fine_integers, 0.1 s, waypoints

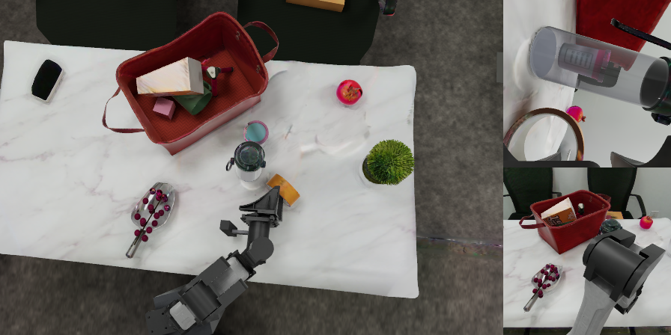R 257 -347 99, 92 -36 -16, 23 16 96, 60. Camera 109 -229 1534, 16 -4 -99, -25 -97 0
25681,-34664,9921,13445,11651,7009,5970

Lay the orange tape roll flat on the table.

26434,-34425,9036,13858,11688,7373,5957
